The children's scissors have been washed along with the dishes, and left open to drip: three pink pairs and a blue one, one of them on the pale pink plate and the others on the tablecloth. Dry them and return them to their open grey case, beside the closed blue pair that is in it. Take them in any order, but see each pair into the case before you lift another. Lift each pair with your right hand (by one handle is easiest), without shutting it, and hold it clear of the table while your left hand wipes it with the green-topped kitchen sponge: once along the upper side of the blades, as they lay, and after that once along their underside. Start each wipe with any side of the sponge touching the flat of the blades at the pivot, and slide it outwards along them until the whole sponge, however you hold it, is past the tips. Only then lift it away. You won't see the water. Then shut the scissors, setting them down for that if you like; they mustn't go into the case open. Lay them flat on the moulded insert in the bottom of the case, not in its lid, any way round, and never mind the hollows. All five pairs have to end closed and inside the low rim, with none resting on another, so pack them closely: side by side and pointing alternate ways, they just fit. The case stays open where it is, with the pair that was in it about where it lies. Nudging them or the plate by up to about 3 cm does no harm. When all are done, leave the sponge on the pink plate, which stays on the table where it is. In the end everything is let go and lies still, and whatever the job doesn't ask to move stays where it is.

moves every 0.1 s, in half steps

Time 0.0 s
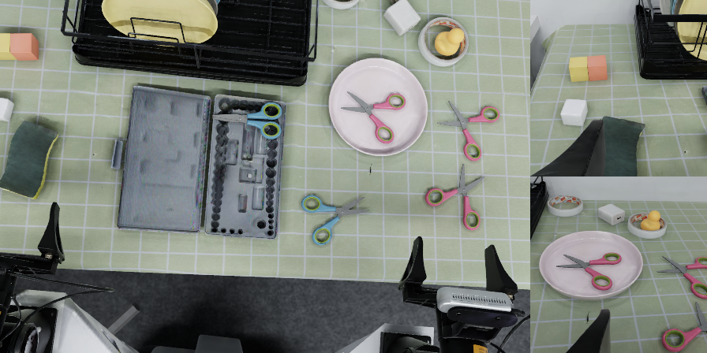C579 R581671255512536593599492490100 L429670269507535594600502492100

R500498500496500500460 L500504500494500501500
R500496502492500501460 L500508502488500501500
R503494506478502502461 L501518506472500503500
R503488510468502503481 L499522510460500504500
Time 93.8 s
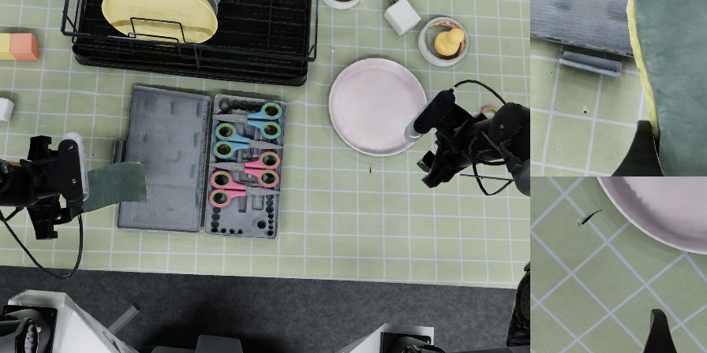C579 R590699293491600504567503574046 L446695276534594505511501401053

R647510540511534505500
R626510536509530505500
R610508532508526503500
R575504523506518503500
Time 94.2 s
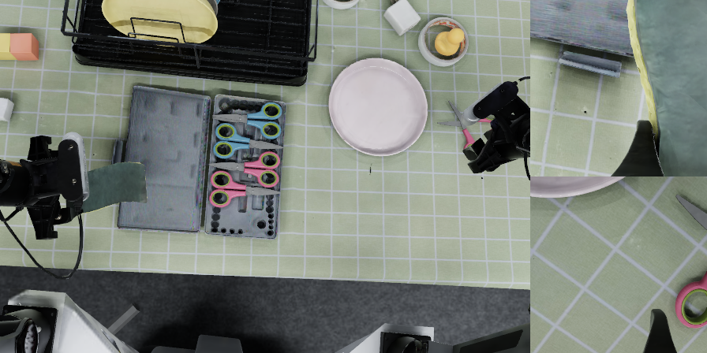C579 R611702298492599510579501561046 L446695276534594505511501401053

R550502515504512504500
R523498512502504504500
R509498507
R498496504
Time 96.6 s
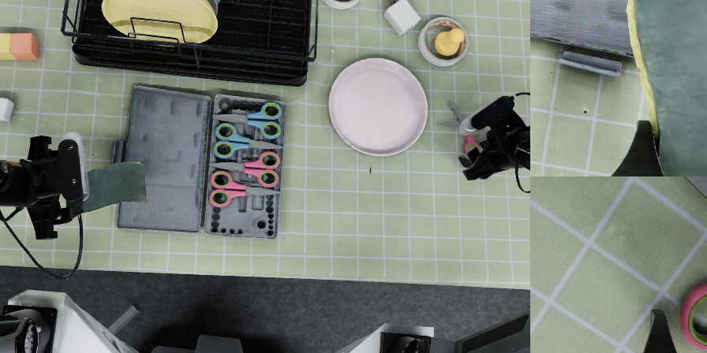C579 R614714296490599512582501558046 L446695276534594505511501401053

hold
hold
hold
R498500500500500498460
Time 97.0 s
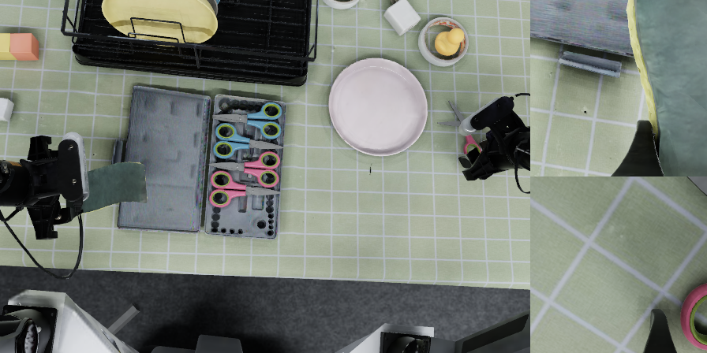C579 R614714296490599512582501558039 L446695276534594505511501401053

R500500500500500498460
R500500498498500500468
R500500498498500500470
R498500498498500500470
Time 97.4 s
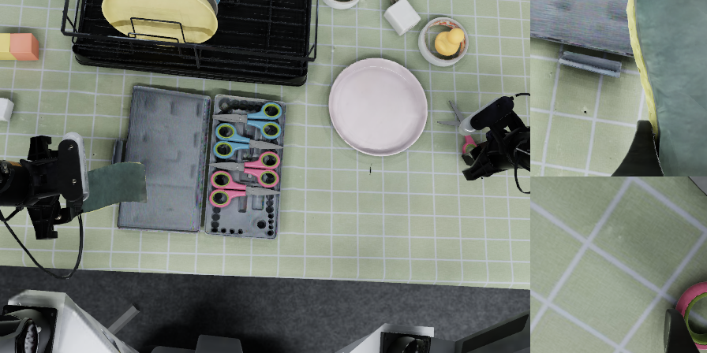C579 R614714296491599512582501558030 L446695276534594505511501401053

R500500500498500500470
R500486500
R500472500
R481448494500492502490
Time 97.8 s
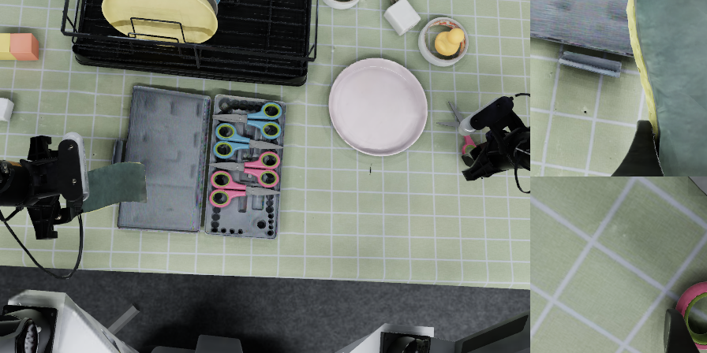C579 R614714296490599511582501557030 L446695276534594505511501401053

R465424489502486502490
R425426473504468504490 L514494497
R391444454503454506490 L525490494498500502490
R368462441501444508490 L559476486497502506490
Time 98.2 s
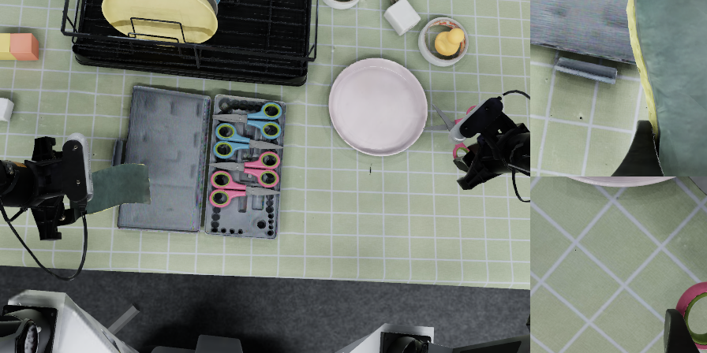C579 R601702291487599510570502571030 L448694275534594503511500401053

R360466441501442510490 L586464480497502510490
R358468441503442510490 L614448475499502514490
R360470443503444510490 L632440473500502516490
R360472441503444512490 L642436470500502516490
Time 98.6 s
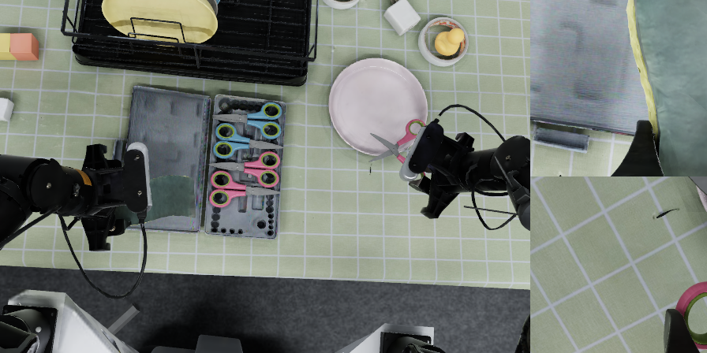C579 R578698282480598505543504590030 L468687270527596501507499400053

R360474441501444512490 L643434466498502516490
R362478441501444512490 L642446468496500518490
R366482443501446510490 L638454473496500518490
R385484451501454510490 L627480500497500514490
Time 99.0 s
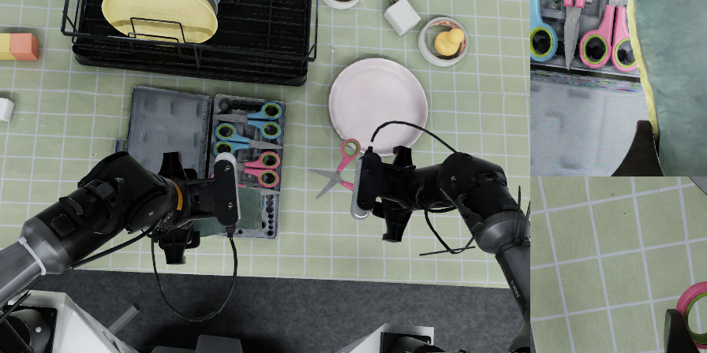C579 R556695272475597498512505599030 L492679266518598498505497400053

R403486457501462510490 L617502521499500508490
R433488470501474508490 L592518533
R454490478501484506490 L572522533
R475492488498492504490 L542524522
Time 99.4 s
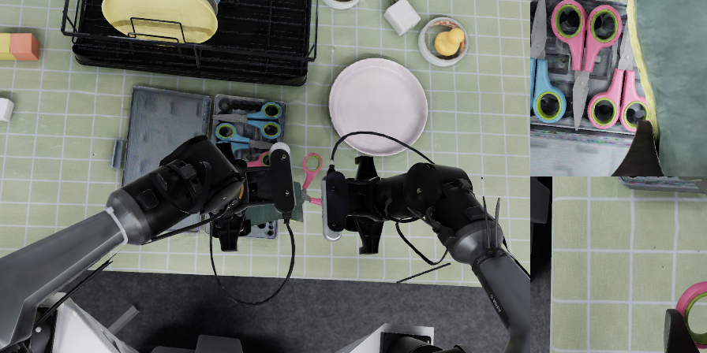C579 R545694268473596495497504600030 L506683270514599496505495400053

R487494493 L521524512
R494494497 L511522507
R494494499 L506520503
R494494499 L502518500
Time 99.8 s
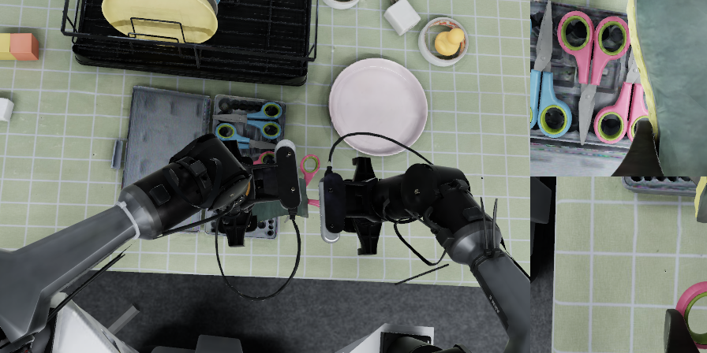C579 R545694268473596495496505600030 L508686272516599497505497400053

R496494498 L502514498
R496494498 L500512498
R496494498 L500510496
R496496500 L500510498
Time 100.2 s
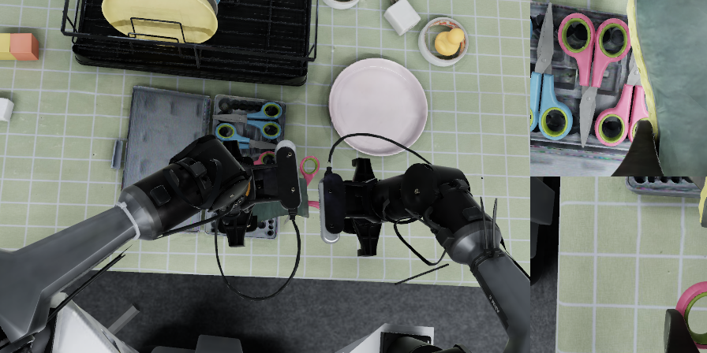C579 R545694267472596493496506600030 L508686272516599498505497400053

R496496502 L498510498
R498496502 L498510498
R498496502 L498508498
R498496504 L498508498
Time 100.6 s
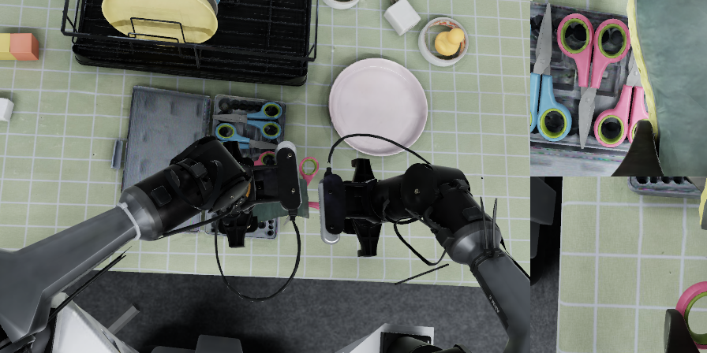C579 R545694267472596493496506600030 L508686271516599498505497400053

R498498504 L498506498
R498498504 L498504500
R498498504
R498498504
R498498504 L496500496
R498498504 L493496493496500502490
L483494486
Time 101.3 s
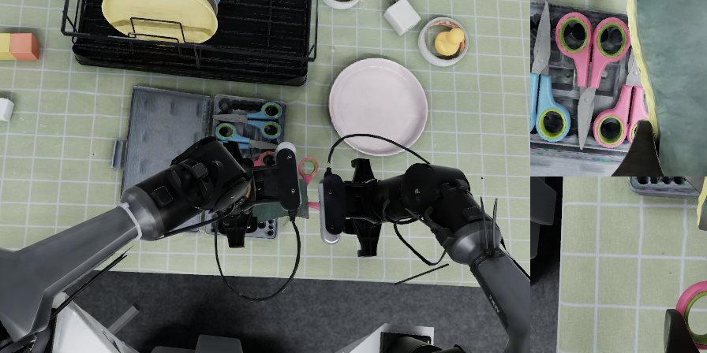C579 R544694267472596493496506600030 L508687271516599498505497400053

L470494481
L464492477
R502498504 L457492474
R507500505 L453490472
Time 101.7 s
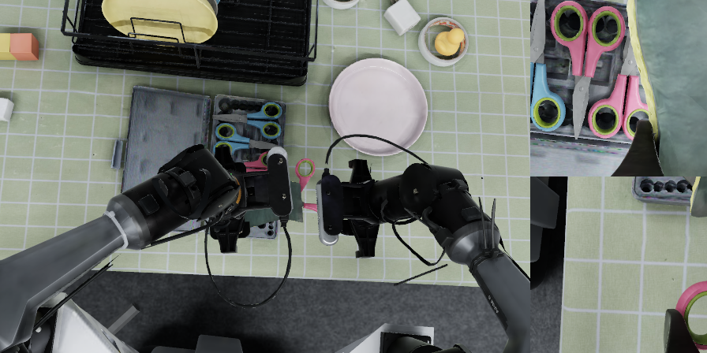C579 R543694266471595492495507600030 L505686269517599499505498400053

R507500505 L449490471
R507500505 L449490471
R507500505 L449490471
R506502503 L447490471
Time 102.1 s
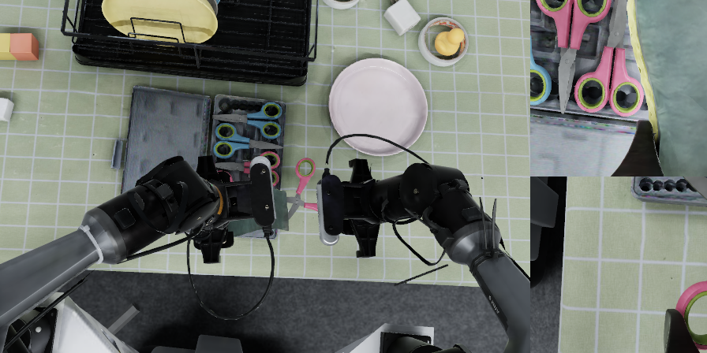C579 R544693267471595493495506600030 L499686266516599499505498400053

R504502502 L447488471
L441488474498500498490
R501506494 L442484480501500494490
R501508490 L458510498506500477490
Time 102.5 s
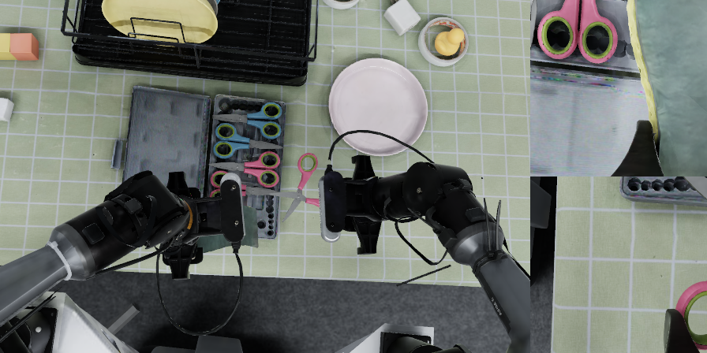C579 R544692268471596495496504600030 L487689260511599495505494400053

R501508490 L477540512508498463490
R501508490 L523548534510498461490
R501508492 L565536550513498465490
R499506492 L601516563512498475490
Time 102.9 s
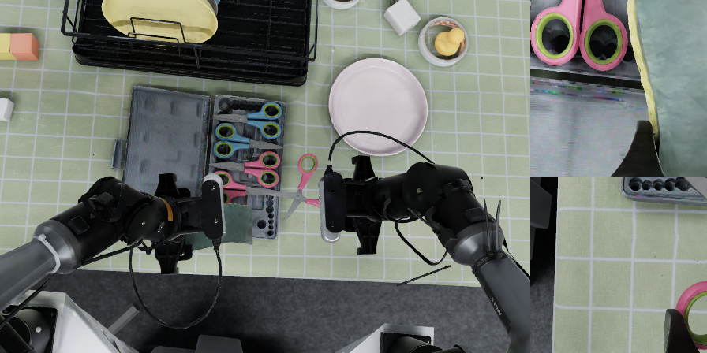C579 R544693268471596495496504600030 L488699262525597496504494400053

R499506494 L613504563508498483490
R500504496 L608486558507498487490
R500504496 L595476547505498489490
L564462534505498491490
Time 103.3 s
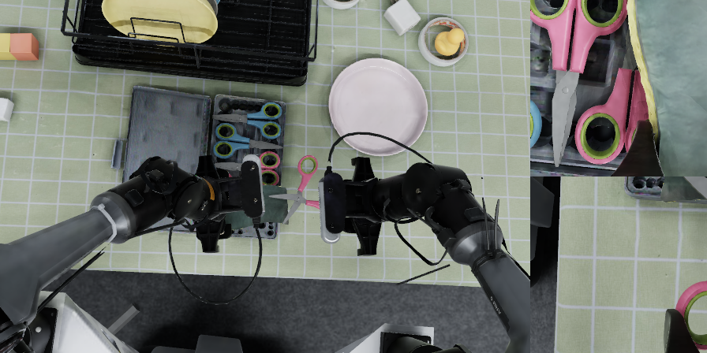C579 R544693267471596494496505600030 L503702270529596498505496400053

L540452520503498494490
L523448512503500494490
L517450508501500494490
L515456509503500494490
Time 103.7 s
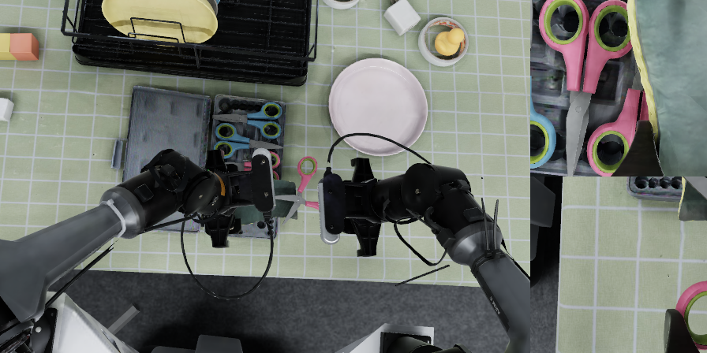C579 R544693267471596494496505600030 L505700271528596498505496400053

L515460509503500492490
L515462511505500491490
L515462511505500491490
L515462511505500491490
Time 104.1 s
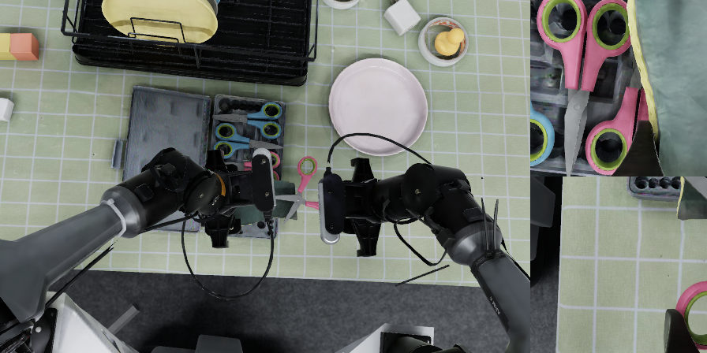C579 R544693267471596494496505600030 L505699271528596497505496400053

L517462510505500491490
L513468509505500491490
L508480503503500494490
L504490502
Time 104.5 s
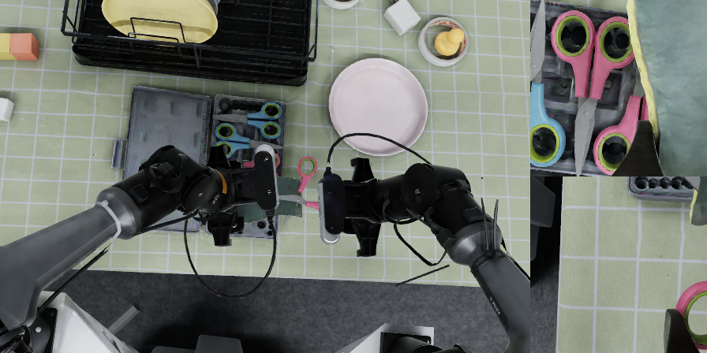C579 R544693267471596494496505600030 L506696272530595499505497400053

L502494502
L502496502
L502496502
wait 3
L498494500
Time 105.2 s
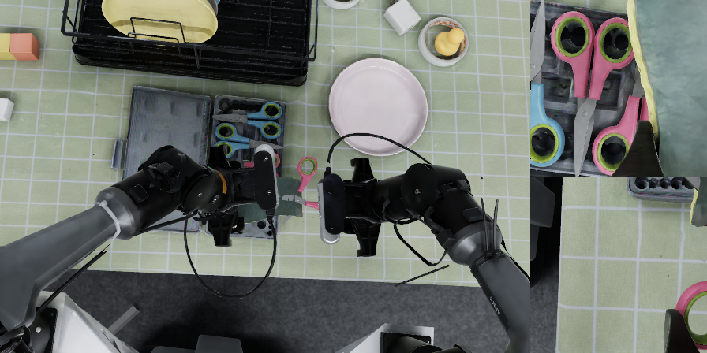C579 R544693267471596494495505600030 L506695272531595498505497400053

L494492499
L483490494
L473488491
L467488489
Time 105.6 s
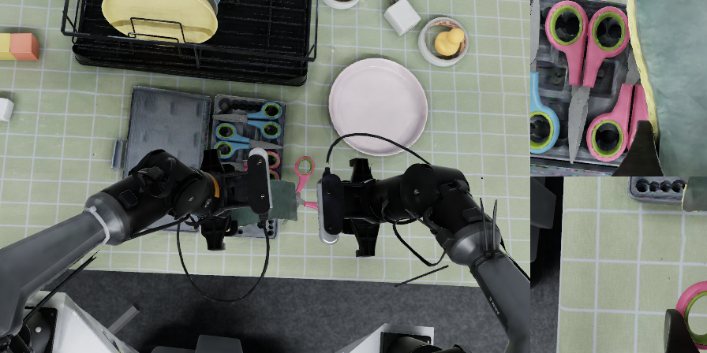C579 R543693267471595493495505600030 L504694270531595498504497400053

L465490489
L465490489
L465488489
L467488487
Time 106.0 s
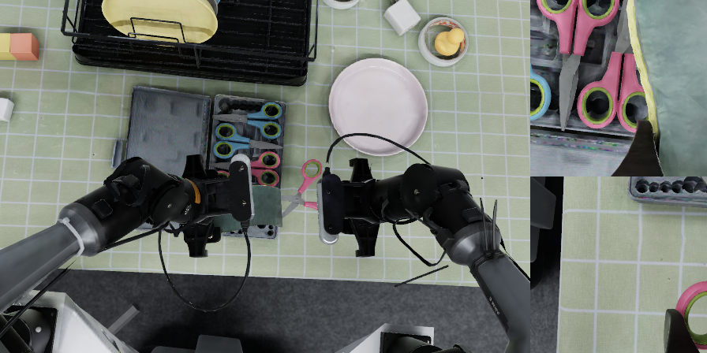C579 R543693267471595493495505600030 L498693268531595499504497400053

L467488487
L464490485
L458494484
L446494479
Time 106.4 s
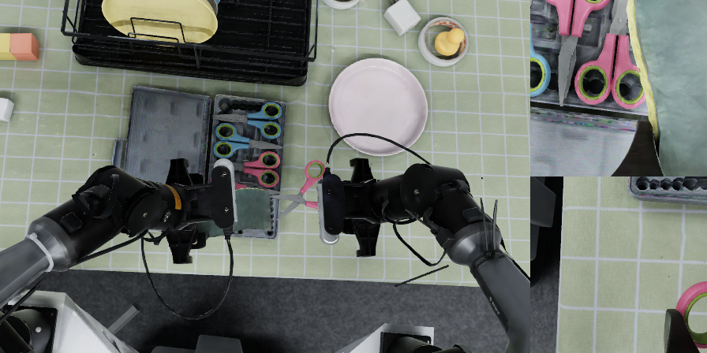C579 R544693267472596493495505600030 L493689266534594501504500400053

L433498472
L408510479495500507490
L392516488495498507490
R503504494500506498490 L378524510495498507490
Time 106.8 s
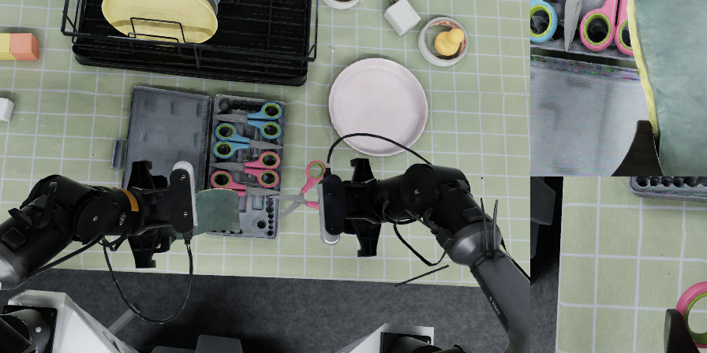C579 R544694267472596493495505600030 L479687266534594503506501400053

R509510489500510496490 L374528522494498505490
R525524471501524492490 L374530528496498504490
R538534458505534485490 L378530528
R556550440506546481490 L393528520494500503490
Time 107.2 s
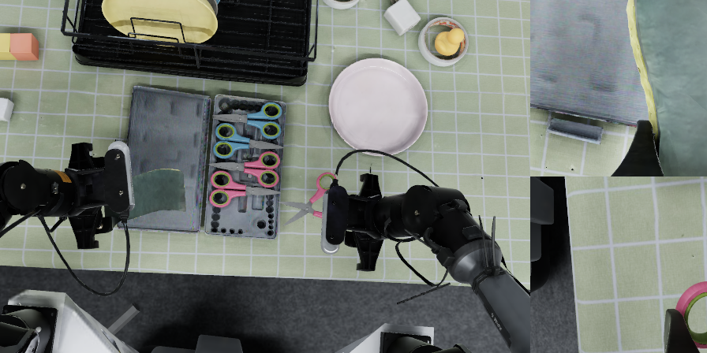C579 R547697262475597495507507600030 L461690273534594507509504401053

R566562433508554479490 L409528515492500501490
R551568451509542485490 L438528502490502501490
R532568475509526491490 L459526494488502501490
R512548499510510497490 L479520488488502499490
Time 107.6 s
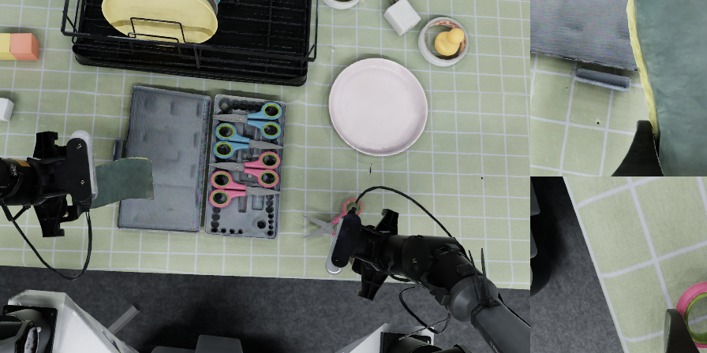C579 R557710252485599503533502595030 L448691277533594509510506401053

R503532506506504499490 L490518485486500499490
R497514506 L496516484488500499490
R496506502 L498516484488500499490
R498502500502498500514 L500516484488500499490
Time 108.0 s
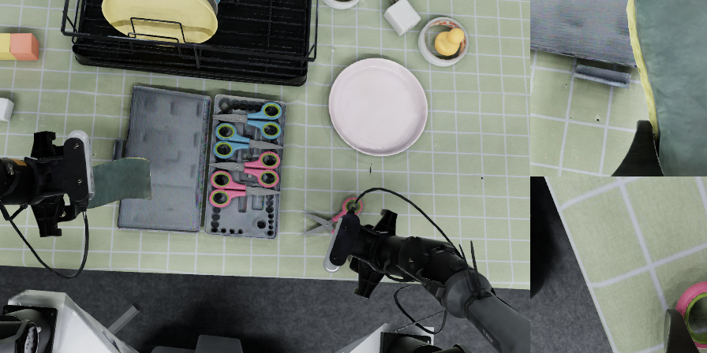C579 R557713253485599505534500594031 L448692277533594509509506401053

R498502498500498500514 L498516484488500499490
R498502498500498500512 L498512484490500499490
L499508488492500501490
L499506492
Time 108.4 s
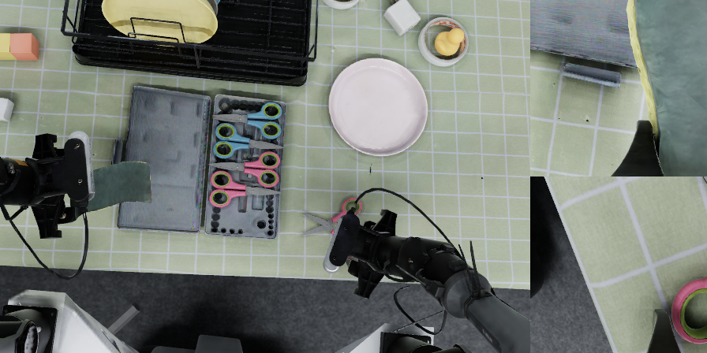C579 R557713253485599505534500594043 L448693276534594505510502400053

L499504494
R500486498 L498502496
R500472500
R488464517499480492530
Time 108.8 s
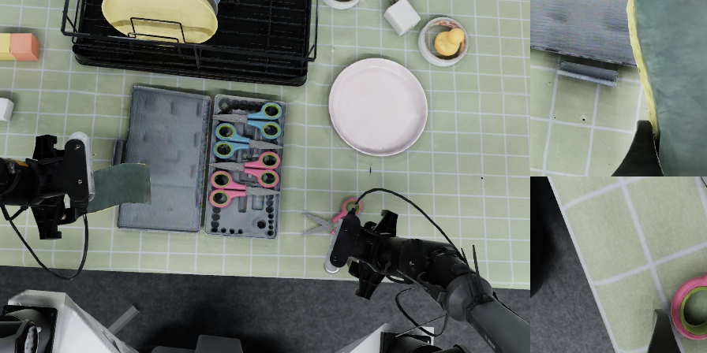C579 R557712253485599506534500594043 L448693275534594504509501400053

R475462537496460482530
R469470553498448476517
R469482555497446472500
R478490540496458476500
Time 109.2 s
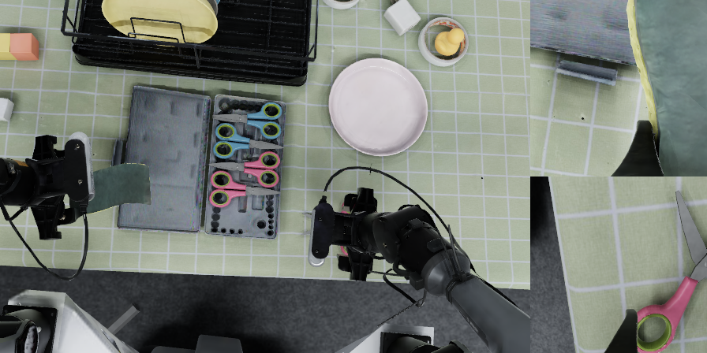C579 R551707260495600501506499600073 L448693275533594504510501400053

R487494529496470482500
R495494515497484490500
R501494508499492494500
R503494506
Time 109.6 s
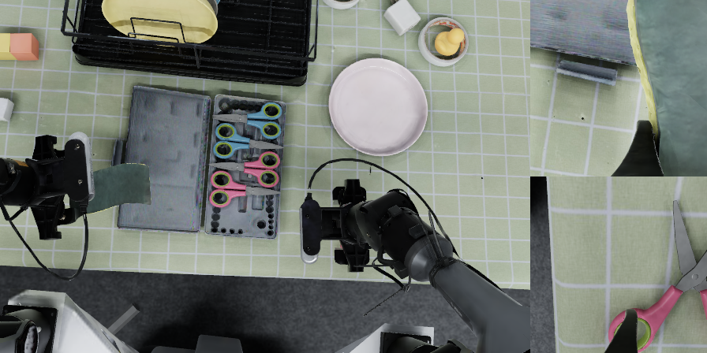C579 R549707262500600500496500600073 L448693275533594504510501400053

R503494506
R501494506
R501494506
R500496504
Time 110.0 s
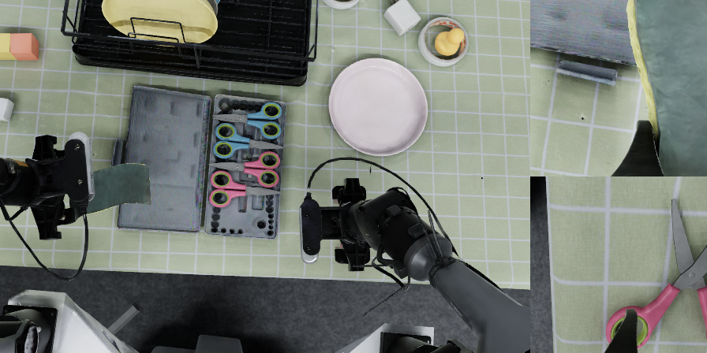C579 R550707263501600500495500600073 L448693275533594504510501400053

hold
hold
hold
R500512498500510500510
